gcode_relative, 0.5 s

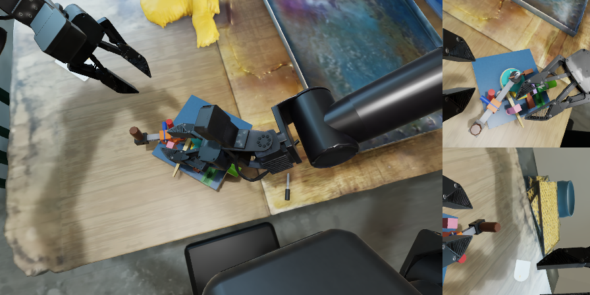R 381 106 184, 45 74 -49, 86 -51 2, 37. L 498 133 274, -13 -45 -88, -50 80 -33, 37. Camera 170 38 709, 31 -8 -95, -25 -97 0

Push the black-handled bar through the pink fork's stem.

T1 G91 G1 X-27.8 Y-52.8 Z9.4 A-2.6 B-8.1 C18.2 S37.3
T2 G91 G1 X0.0 Y0.0 Z0.0 A0.0 B0.0 C0.0 S37.0
